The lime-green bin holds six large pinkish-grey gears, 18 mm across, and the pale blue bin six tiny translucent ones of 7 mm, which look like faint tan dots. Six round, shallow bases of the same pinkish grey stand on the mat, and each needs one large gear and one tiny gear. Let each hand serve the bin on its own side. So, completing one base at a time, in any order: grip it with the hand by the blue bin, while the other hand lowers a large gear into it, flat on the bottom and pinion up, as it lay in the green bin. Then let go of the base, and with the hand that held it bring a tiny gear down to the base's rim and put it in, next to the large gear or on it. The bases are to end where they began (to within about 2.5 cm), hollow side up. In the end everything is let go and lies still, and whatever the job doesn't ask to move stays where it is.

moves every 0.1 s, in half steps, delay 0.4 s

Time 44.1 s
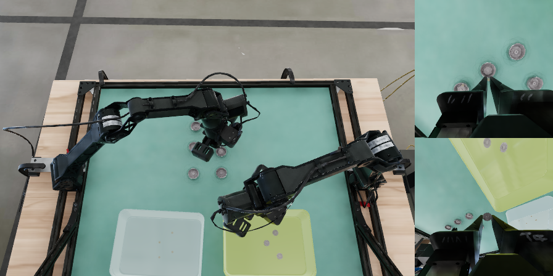C566 R521724301481597516446503416016 L506746352515598489447498415005

L511516491
L514520492
L514520492
L509522495
L506522499
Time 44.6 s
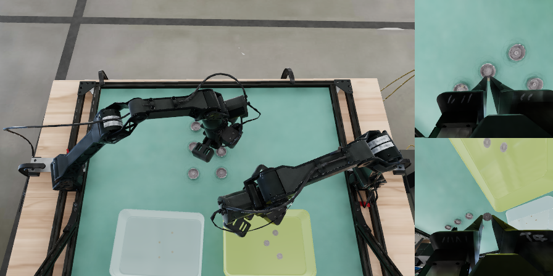C566 R521724301481597516446503416016 L507747351515598489447498415005

L502514499501500502514
L500506500501500502505
L500498500
L500496500
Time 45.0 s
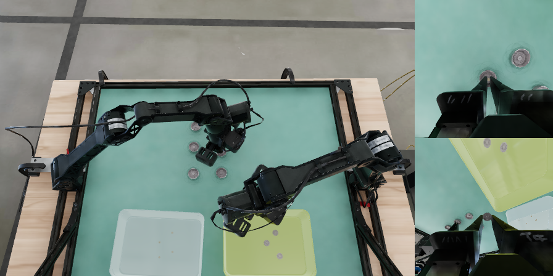C566 R521724301481597516446503416016 L509752350515598489447498415005

L503486501
L503476501
L498472488492500486540
L495478475483500475540
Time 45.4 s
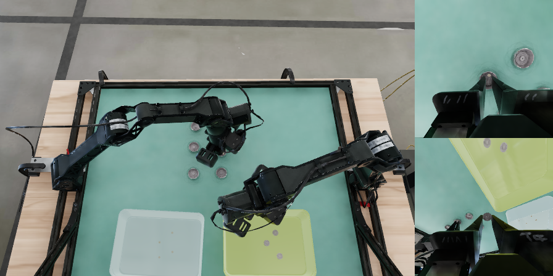C566 R521724301481597516446503416016 L508752350514598489447498415010

L495480471480500468531
L496480472481500470512
L494482473481500470500
L494482473480500468500
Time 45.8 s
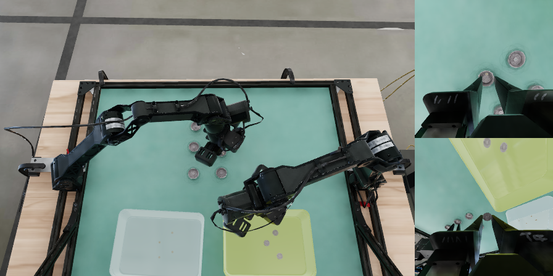C566 R521724301481597516446503416016 L508748348522596484447498415042

L494482473480500468500
L495480475480500468500
L494480473481500467500
L494480473481500467500
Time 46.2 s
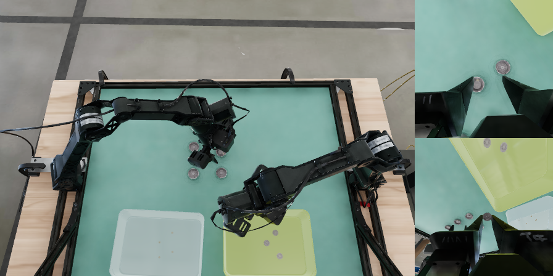C566 R521724301481597516446503416016 L507744342542586471447497415053

L493478472481500470500
L495478471482500471500
L495488482488500484500
L499496494496500493500
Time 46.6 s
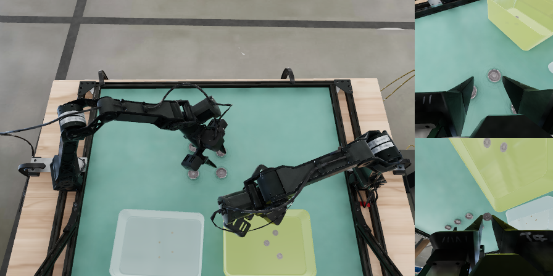C566 R521724301481597516446503416016 L506741337560570461447498415053

hold
hold
hold
hold
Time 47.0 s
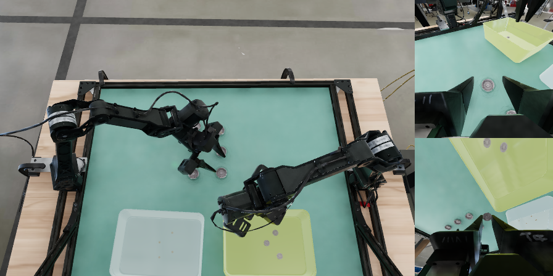C566 R521724301481597516446503416016 L506738333568558456448497415053

L504518500
L514560492
L520594486
L515584487
L508540493
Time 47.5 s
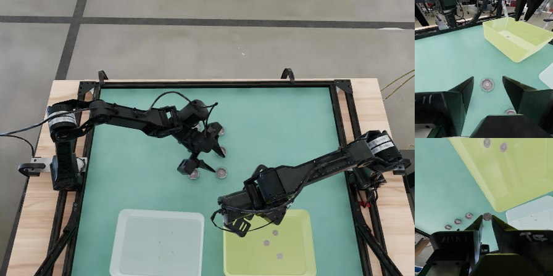C566 R521724301481597516446503416016 L506739333569558456448497415053

L502508499
hold
hold
hold
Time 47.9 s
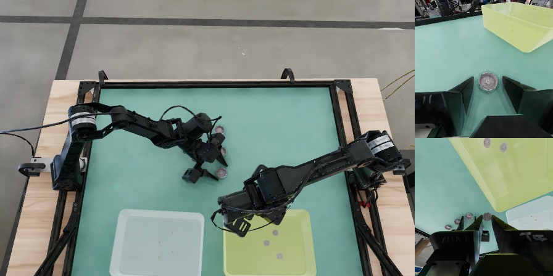C566 R521724301481597516446503416016 L509753331569558456447498415053

hold
R488510516
R467536555
R450568602
R447586633
R460582633
R480556594
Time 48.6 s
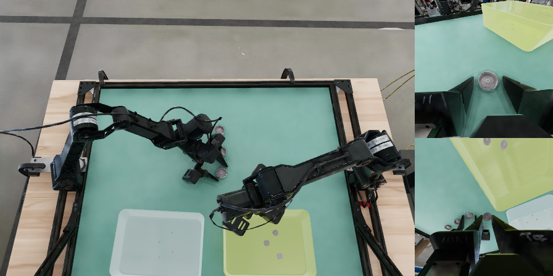C566 R518727305481597516445503416016 L508753331569558456447498415053

R494524538
R500504504
R499500498
hold
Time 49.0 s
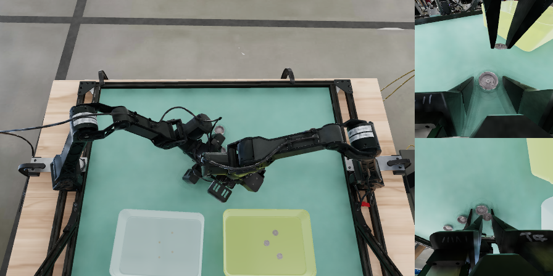C566 R510742330482597515445503416016 L508753331569558456447498415053

hold
hold
hold
R501504502 L501500502500500500471
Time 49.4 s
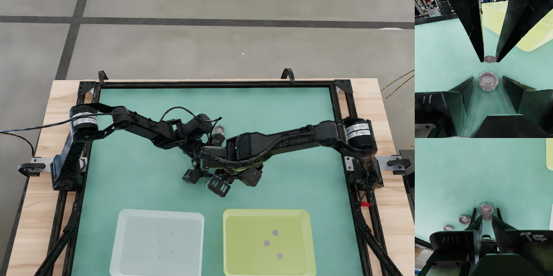C566 R510743330482597515446503416016 L508753331569558456447498415053

R499506503 L502500499501500502471
R496514505 L502498499500500500482
R491520505 L500502500500500500490
R491524505 L498502501500500500490
R492524507 L500500500500500500490
R492524507
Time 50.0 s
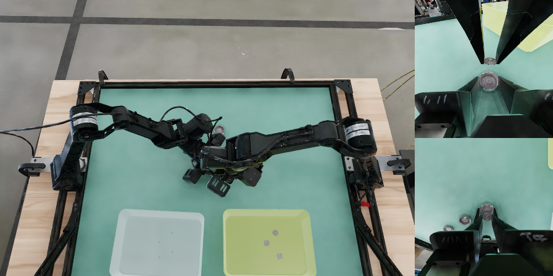C566 R510744330482597515445503416016 L509753331569558456448498415035

R494526506
R495524503
R498522501
R500514500500498500514
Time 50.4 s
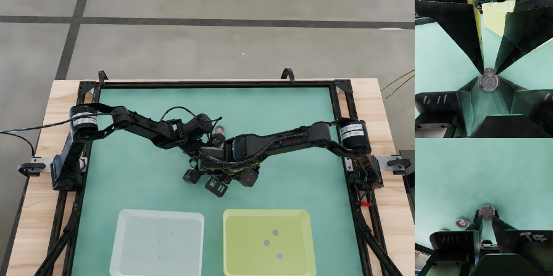C566 R508749332482597515445503416016 L509753331569558456447498415035

R500506500
R500498500502500499496
R502494499
R500484500
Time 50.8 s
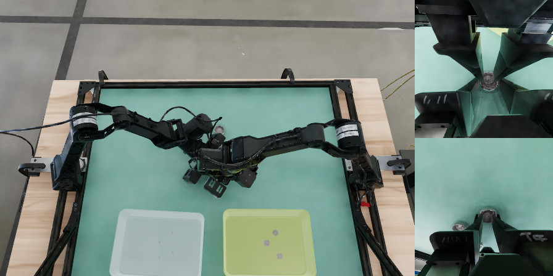C566 R508753332481597515445502416019 L509753331569558456447498415035

R502476499
R505476493500500500512 L500500500500500500514
R508480486500500500512 L500498500500500500513
R512476480500500500508 L495486496504500507510
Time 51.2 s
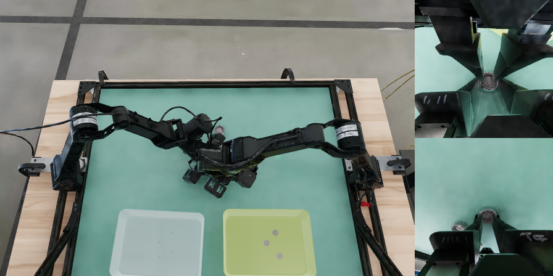C566 R508752332482597515446503416016 L509753331569558456448498415035

R514470476 L493474492509500516500
R522460462 L479460475517500525500
R529452449 L465454462521500529500
R536442441 L449444442523500533471
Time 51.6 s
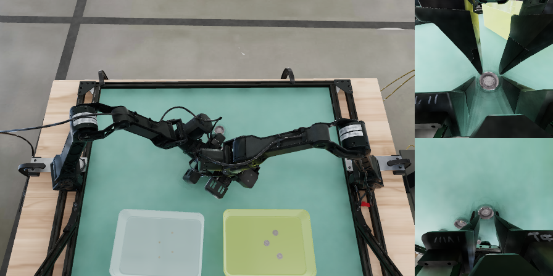C566 R509747329482597515446503416027 L508752331568559456448497415047

R539438434 L438440431521500534471
R540434433 L434436427522500536481
R540434432 L434436427522500536500
R539438434 L437438430523500533500
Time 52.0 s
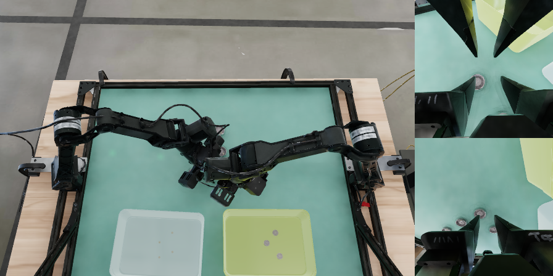C566 R515738320482597515446503416027 L502744324554577465447498415037

R538442437 L439442433521500534500
R531450448 L449450446522500536500
R525460458 L457460456522500536500
R513478479 L476480477514500520500
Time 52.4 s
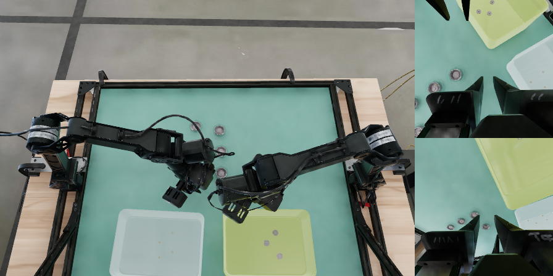C566 R522724306482597516446504416027 L489731308533592478447499415018

R503492494 L492494493506500506500
hold
hold
hold
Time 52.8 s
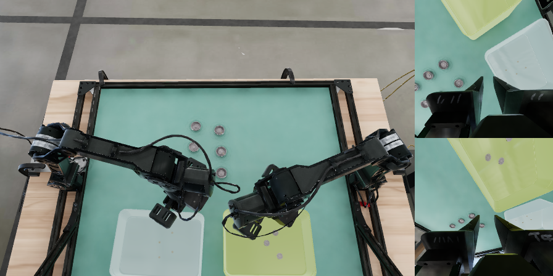C566 R527716297482597516446504416027 L480722299512599491447499415018

hold
R507542468493498492500
R537628403482498476500
R581696362476500461500
R588668388480502465500
R548578450490502483500
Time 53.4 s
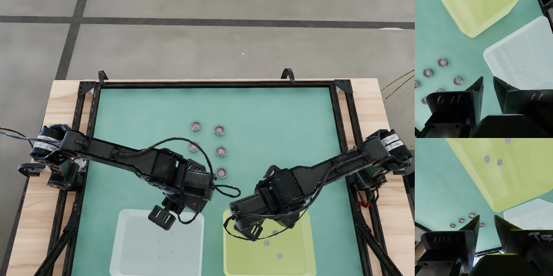C566 R527718296482597516446504416027 L481723300512599491447499415018

R508516491
hold
hold
hold
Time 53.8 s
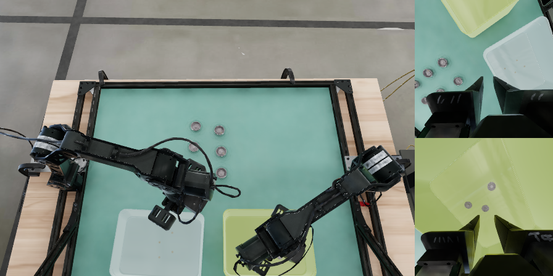C566 R541748276502600503446503416027 L481722300512599491447499415018

hold
L493516483499500503500
L471556445503500510500
L439598404508500518500
L410620390513500523500
L402612408514500517500
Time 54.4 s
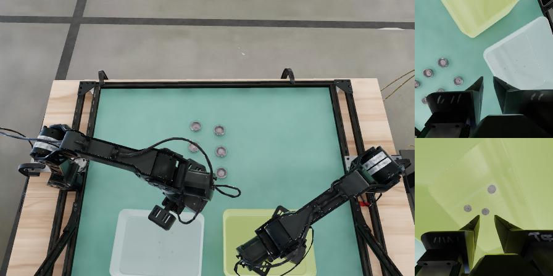C566 R540748276502600503445503416027 L480723299512599491447499415018

L427574445510500510500
L468532479505498504500
L496504498
hold
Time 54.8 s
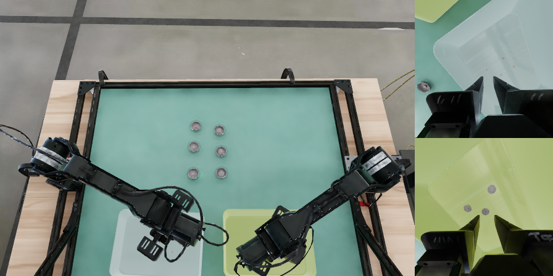C566 R540748276502600503446503416027 L464744280499600499446499416018

hold
hold
hold
R501510502 L497512499500500500495
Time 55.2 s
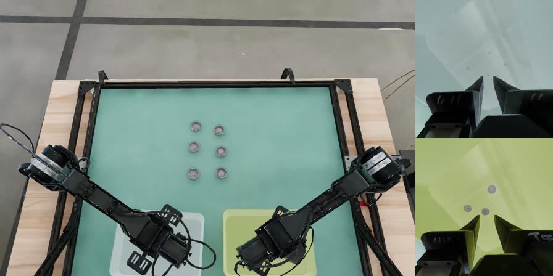C566 R540748276502600503446503416027 L461748277498600501447500415018

R504520502 L495520498500500500495
R503526501 L496526500
R501526502 L497524499
R501522502 L499520498
R500516500 L500514500
R500512500 L500510500
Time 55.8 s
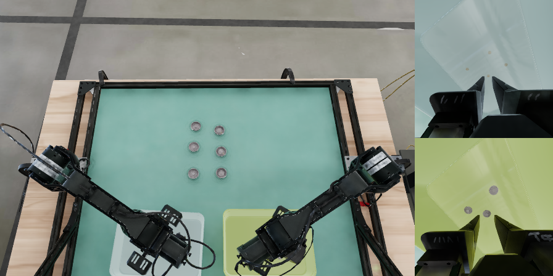C566 R541751276503600503446504416027 L460751277498600502447500415014

R500510500 L498512501
R500508500500500500484 L498510501500500500486
R501508502502500499484 L500506500500500500486
R503504501502500499490 L501502502501500502495
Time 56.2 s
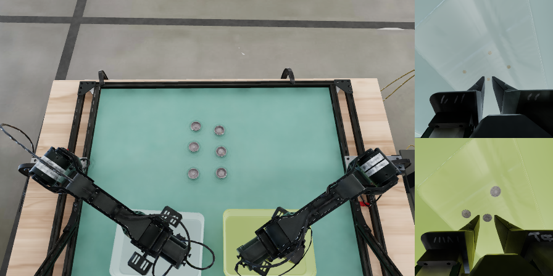C566 R541754276502600503446504416027 L460754277498600501447500415014

R504502502501500497495 L500500504503500501495
R502490503501500497495 L500490504503500501495
R501478506502502499495 L499478503
R489462513504498507506 L504462502497500495495
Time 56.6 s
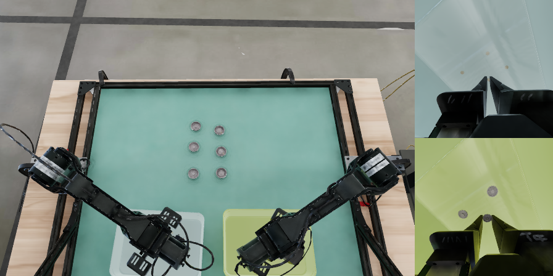C566 R540754275501600501446501416016 L460754276498600500447499415005

R477452520508494514500 L506450503491500489495
R455444542509492516500 L522442522490500487495
R439438560509492516500 L535438542492500486495
R433438568510494517500 L550438559492500486495
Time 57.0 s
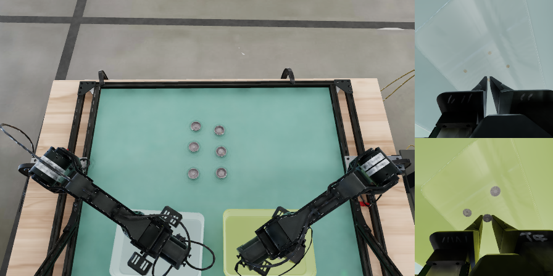C566 R541750277501600503446504416016 L460750277498600502447501415005

R433440565510494517500 L554440566491500489495
R444450555509492516500 L550448557490500487495
R454460544509492516500 L539460545492500486495
R476480523506496510500 L520478523495500491495
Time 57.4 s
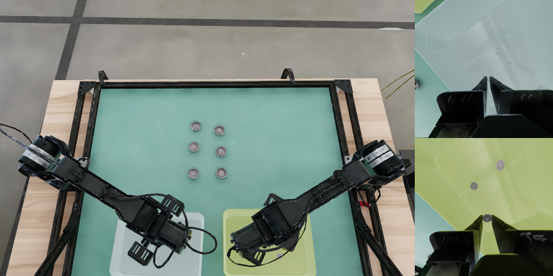C566 R530739288490599510451503413016 L466739284508600496447500415005

R492494507 L507490508
hold
hold
hold
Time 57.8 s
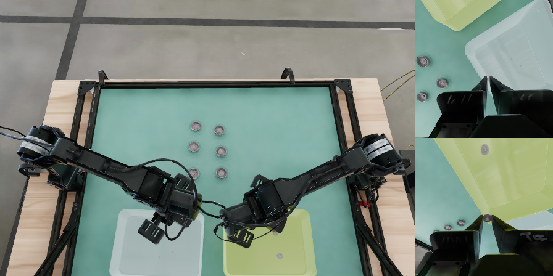C566 R521731296480597514455504411016 L474731294515598491448500415005

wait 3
L519504512
L562516545
L610532594501502502495
L633548638
L626560663
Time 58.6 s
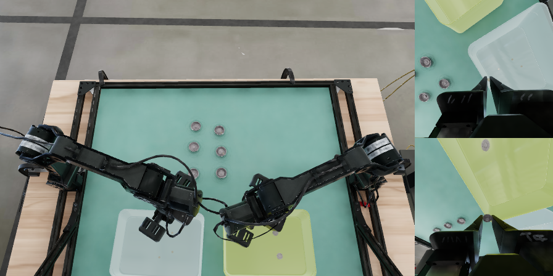C566 R521731296480597514455504411016 L475731294515598490448499415005

L596562657
L555544609
L521520545
L505504504
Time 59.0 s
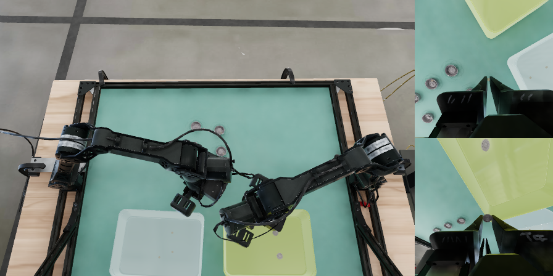C566 R521731296480597514455504411016 L499740319514598490447499415005

hold
hold
hold
hold
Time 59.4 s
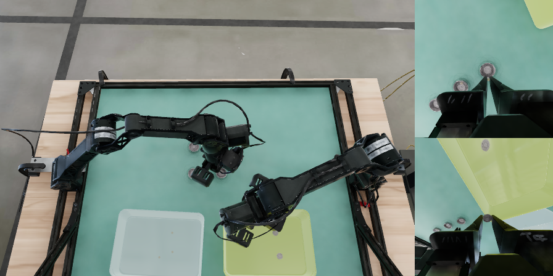C566 R521731296480597514455504411016 L505746333514598489447498415005

L506506499
L513514495
L515520494
L515522494
L510522497
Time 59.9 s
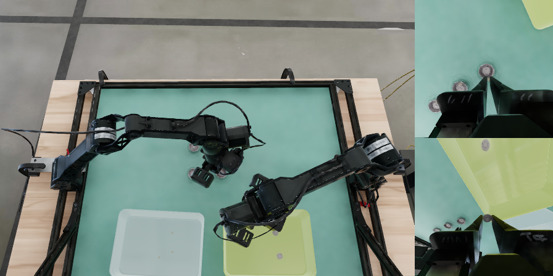C566 R521731296480597514455504411016 L506746332514598489447498416005

L506522499
L503512501499500498514
L500506500499500498505
L500500500
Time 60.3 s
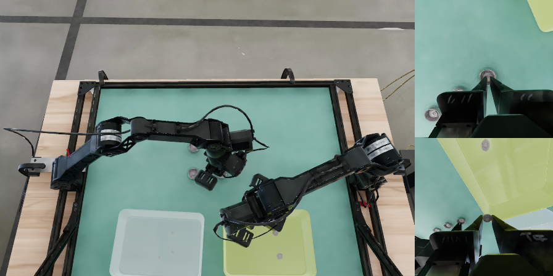C566 R521731296480597514455504411016 L508751331514598489446498416005

L500494500
L500484500
L501476502
L482472501494500490540
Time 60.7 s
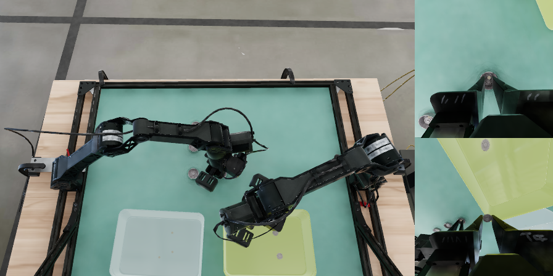C566 R521731296480597514455504411016 L508753331514598489447498415010

L464470502488500479540
L456470504482500471531
L458468503480500468512
L457470501479500466500
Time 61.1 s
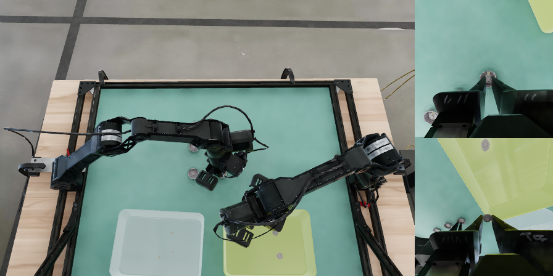C566 R521731296480597514455504411016 L507748331517598488447498415022

L457470501479500466500
L459470500479500466500
L458472503479500466500
L457470501479500466500
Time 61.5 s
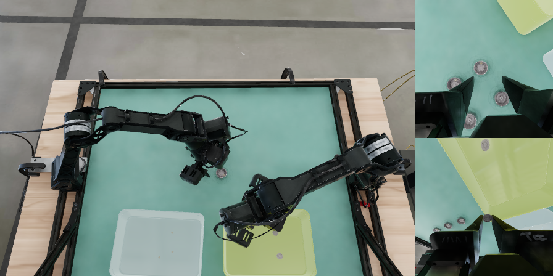C566 R521731296480597514455504411016 L499742332537589475447498415053

L455466502480500465500
L455468502483500470500
L457470501483500475500
L475482500489500485500
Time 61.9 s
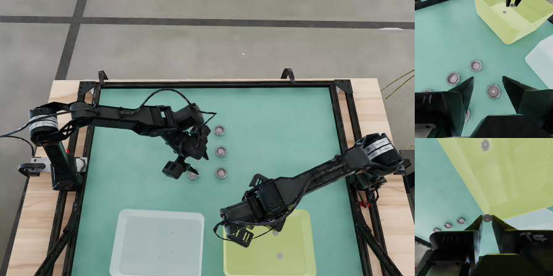C566 R521731296480597514455504411016 L490736332557573463448497415053

L492494502497500495500
hold
hold
hold
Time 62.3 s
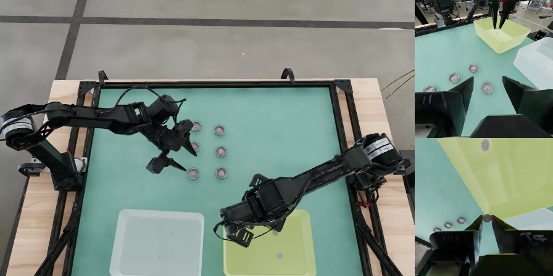C566 R521731296480597514455504411016 L483731332569558456447497415053

hold
L504510500
L511536499
L515568498
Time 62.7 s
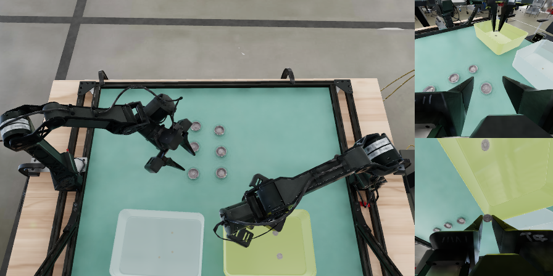C566 R521731296480597514455504411016 L483730332569558456448497415053

L516588496
L512592493
L504580491
L499552494
L498522497
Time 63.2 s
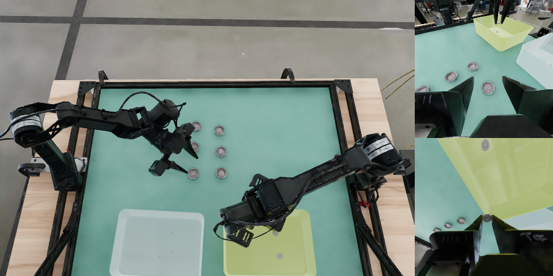C566 R521731296480597514455504411016 L485742332569558456447498415053

L499506498
hold
hold
hold
